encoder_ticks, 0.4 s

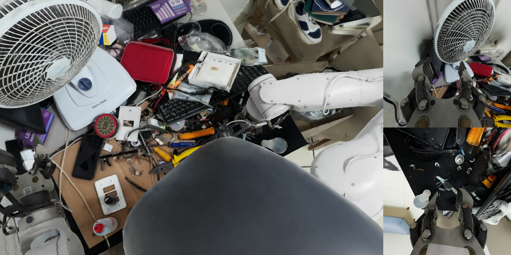R joints -35 -5 13 -130 -35 -28 63, 231 -292 78, -1 10 -100, 98 -18 -3, 40. L joints 83 -64 -91 -138 61 7 -43, 474 210 413, 96 -26 -4, -26 -97 0, 60. Camera 166 -6 1009, 18 -15 -97, -63 -78 0
1646,1993,2194,566,1653,1731,2770,40,2991,1317,1013,474,2736,2132,1559,60

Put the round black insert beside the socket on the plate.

1632,1995,2182,585,1625,1727,2743,39,2991,1317,1013,474,2736,2132,1559,62
